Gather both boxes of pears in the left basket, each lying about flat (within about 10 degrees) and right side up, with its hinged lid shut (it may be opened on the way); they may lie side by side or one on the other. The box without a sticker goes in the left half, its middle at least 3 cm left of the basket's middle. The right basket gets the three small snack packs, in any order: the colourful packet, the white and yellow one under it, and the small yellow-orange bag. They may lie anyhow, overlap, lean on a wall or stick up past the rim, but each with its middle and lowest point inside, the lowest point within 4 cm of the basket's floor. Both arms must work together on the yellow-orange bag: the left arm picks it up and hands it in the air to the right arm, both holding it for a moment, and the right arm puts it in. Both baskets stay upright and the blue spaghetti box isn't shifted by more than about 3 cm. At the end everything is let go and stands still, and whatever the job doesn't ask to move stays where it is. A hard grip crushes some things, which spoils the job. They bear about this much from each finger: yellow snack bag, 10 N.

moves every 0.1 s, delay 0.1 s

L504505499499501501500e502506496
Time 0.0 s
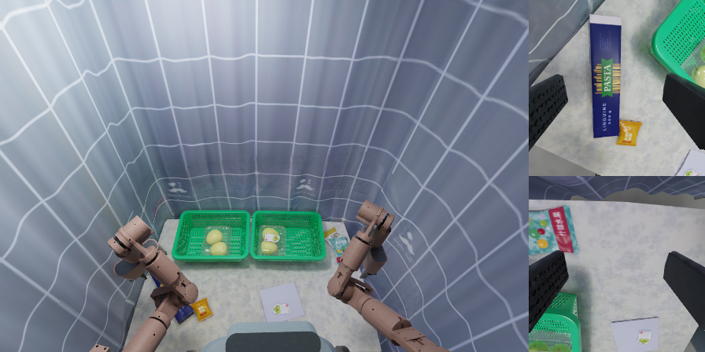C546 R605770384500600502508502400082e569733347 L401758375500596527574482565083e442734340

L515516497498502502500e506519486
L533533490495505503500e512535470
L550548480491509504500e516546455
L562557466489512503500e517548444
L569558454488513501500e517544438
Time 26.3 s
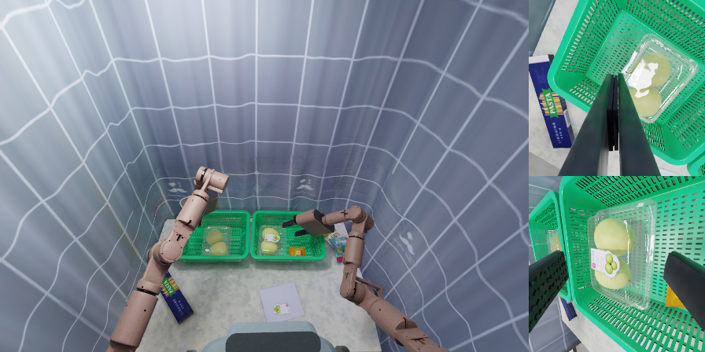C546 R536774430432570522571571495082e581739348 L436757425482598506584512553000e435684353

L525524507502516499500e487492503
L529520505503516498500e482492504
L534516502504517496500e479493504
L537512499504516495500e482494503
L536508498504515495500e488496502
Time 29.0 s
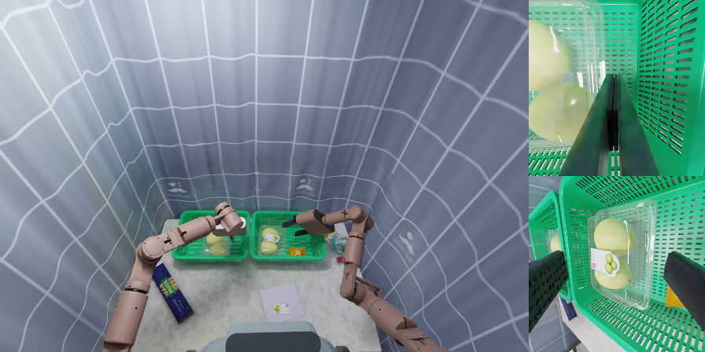C546 R536774430432570522571571495082e581739348 L471785426504597524600495502000e422687356

L499514499
L499511500
L496511500
L493512500
L492511500
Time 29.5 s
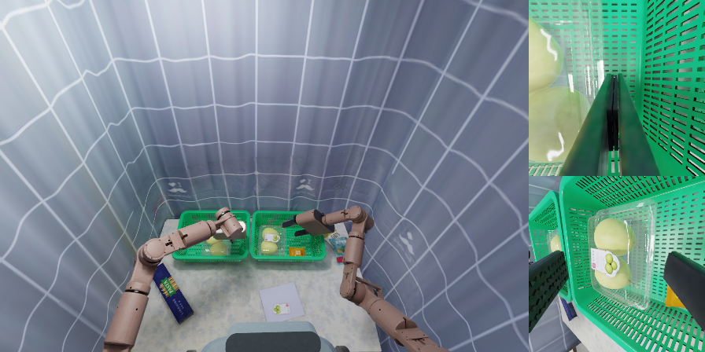C546 R536774430432570522571571495082e581739348 L470792426504597524600495501000e422691356

L489506499498499500500
L486501500497499500500
L486501500
L486501501498500500500
L484500501
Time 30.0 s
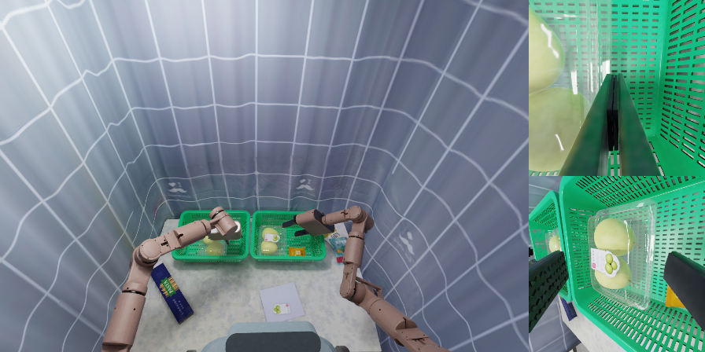C546 R536774430432570522571571495082e581739348 L465794426505598522600495502000e418692357

L486500500498499500500
L485500501498500501500
L486500501498500500500
L486500500
L485500500498499500500
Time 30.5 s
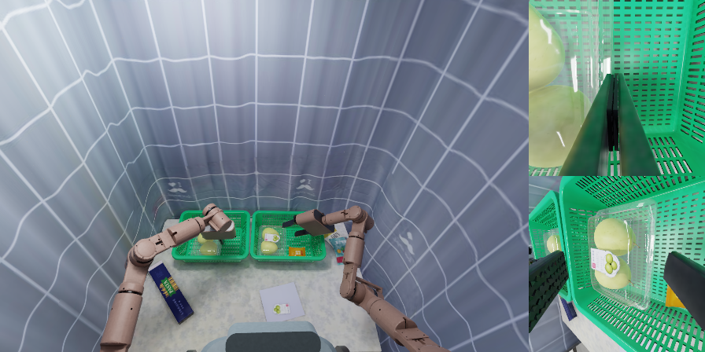C546 R536774430432570522571571495082e581739348 L458794426505598518600495501000e414692357

L484500501
L486501501498499500500
L494497500
L504494499
L505489500
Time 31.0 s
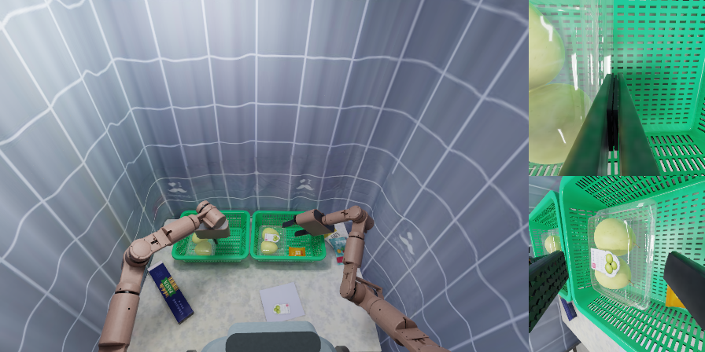C546 R536774430432570522571571495082e581739348 L452793425504599515600496502000e411692357

L504487500
L503485501
L503486500
L503486500
L502491500
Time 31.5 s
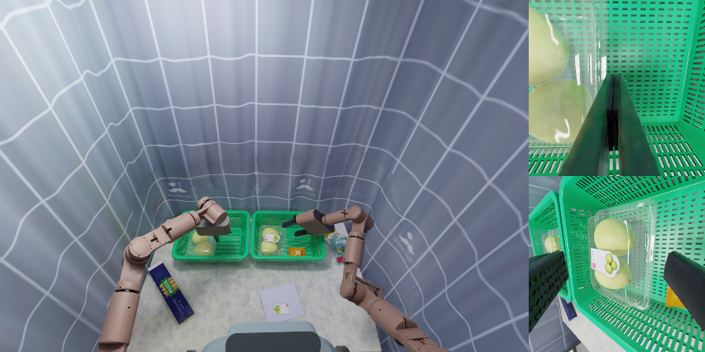C546 R536774430432570522571571495082e581739348 L453787426504599515600496502000e412689357

L503491500
L503488500
L503485501
L503485500
L503486500
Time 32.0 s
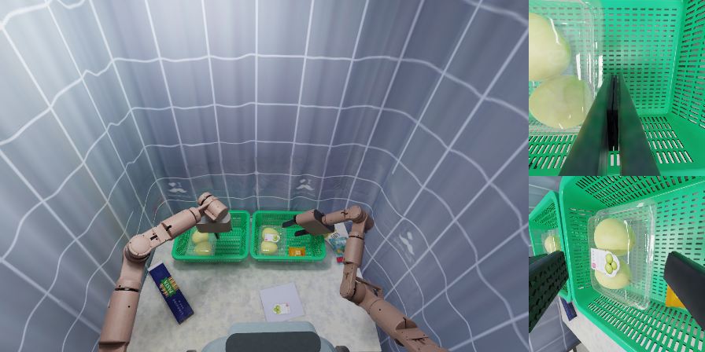C546 R536774430432570522571571495082e581739348 L455781425504599515600496502000e413686357

L503486500
L503487500
L502492501
L501498501
hold
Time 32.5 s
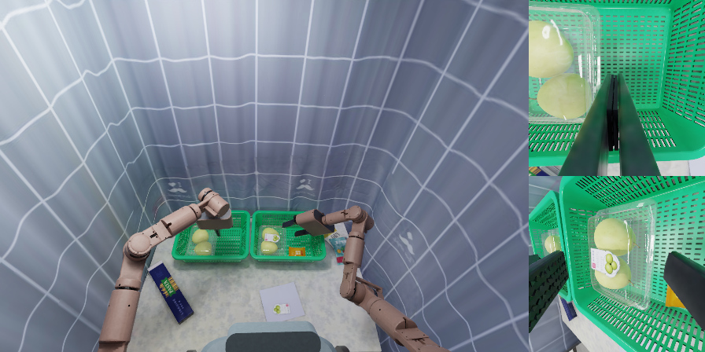C546 R536774430432570522571571495082e581739348 L456775426504599515600496503000e414683356

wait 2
L511500503503501499500e501499500
L542501510509502496500e513501499
L575501513513503491500e527504498
L596499508514505488500e535507496
L593497500512505488500e533507495
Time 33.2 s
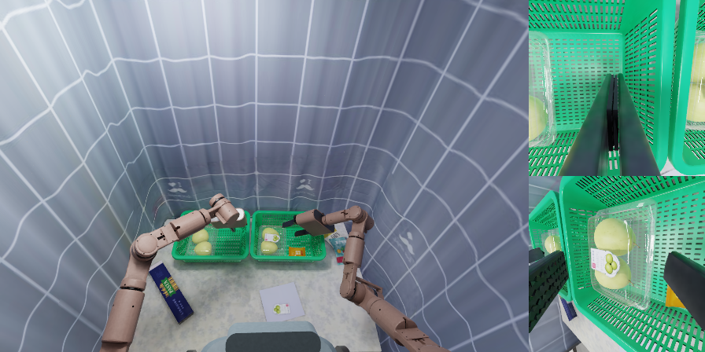C546 R536774430432570522571571495082e581739348 L478774431514595530599486499000e420683356

L565498494507505491500e523505496
L527499496502503497500e510502498
L505500499
hold
hold
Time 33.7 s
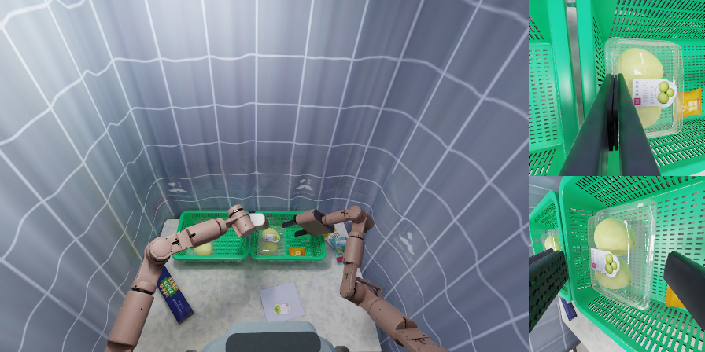C546 R536774430432570522571571495082e581740348 L500774431524590537597477493000e429685355

hold
R498506498 L500506500
R496511497500499500500 L500511500501499500500
R496513496 L501512499
R496513496 L500512500
R496514495500499500500e505510494 L500513500500499500500
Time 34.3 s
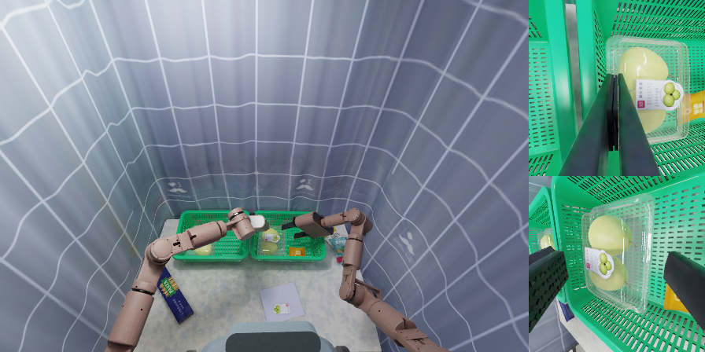C546 R535778429432570521571571495082e581741346 L500777431524590538597477493000e429687355

R497511496e507508496 L500510500
R498512499 L500510500
R496513500 L501512500501500500500
R494513500 L502513500
R494513500 L501512500501500500500
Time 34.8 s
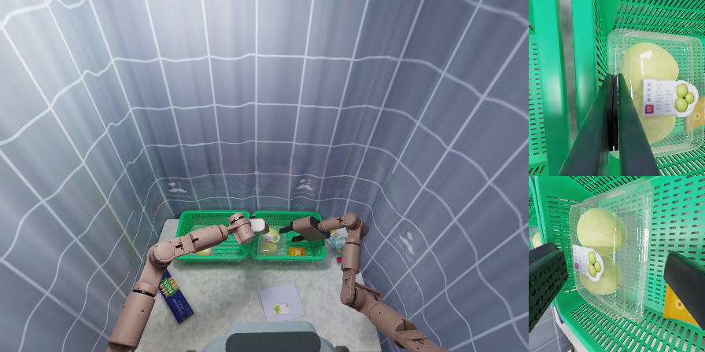C546 R533784428432570521571571496082e582745344 L500783431524589539597477494000e430690355

R494513500 L501513499
R496510499e506505498 L500509500
R494508500e506504498 L501510499501499500500
R493509501 L503512499502499500500
R491510500 L503514499
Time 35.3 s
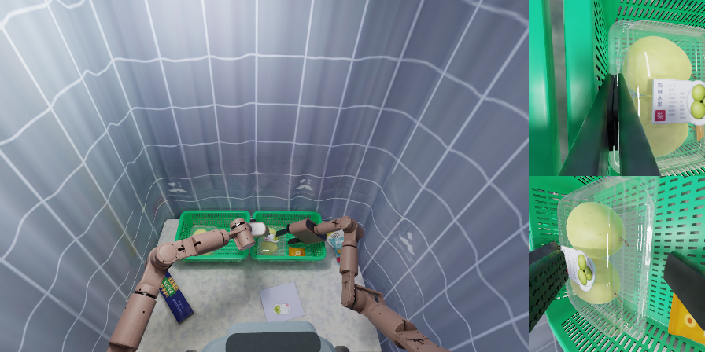C546 R529789429431570521571571496082e582746343 L501789431523588541597477495000e431693355

R492508500 L502511500501500500500e498511500
R491504500 L502506499e497508500
R490501500 L503504499501500499500
R492500500 L502502499
R492499500e504500501 L502501499
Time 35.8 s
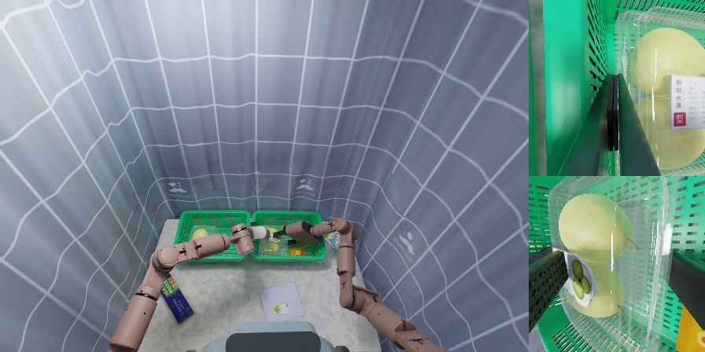C546 R526793429432570521571570496082e581746342 L502792432523587543597477494000e431696354

R490498500e504500501 L503501499
R493499500 L504501498
R495494499 L504497498
R496490499 L504493498
R497487499 L504489497
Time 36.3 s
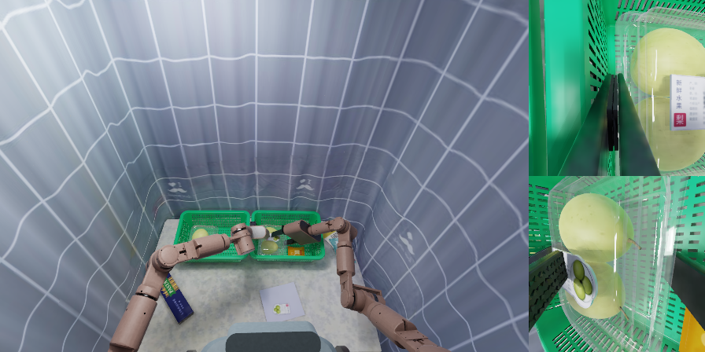C546 R525792429433571521572569495083e582746343 L500792432522587543597478494000e431696354

R497484500 L504485498499500499500
R496482500 L504484498
R496485500e506498503 L505486499499500499500
R497491500e507499502 L505493499e500502500
R498496500 L505498498e500504500
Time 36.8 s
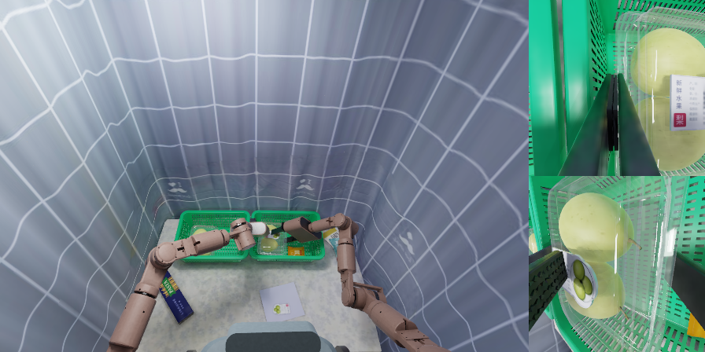C546 R524786429433571521572569495084e583745344 L500786432521588542598479494000e431692355

R497497500 L505500497
R497497500 L504500498
R497497500 L504499499
R497497499 L504499498
R497497499 L505500498
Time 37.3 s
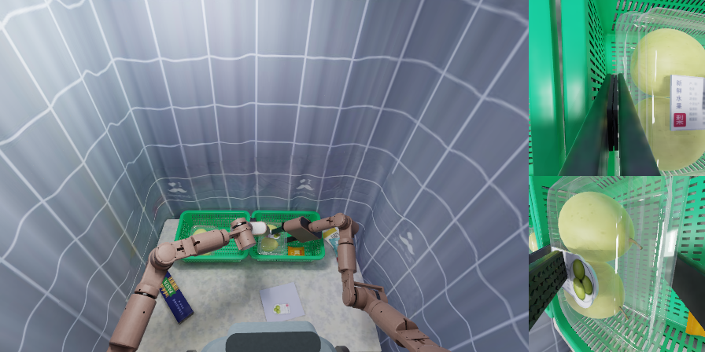C546 R524786429433571521572569495084e583745344 L500785432521588542598479494000e430693355

R496497500 L504500499
R496497500 L504499498
R497497500 L505499498
R497497500 L504500498
R497498499 L504500498
R497497499 L505499498
R497491500 L505493498
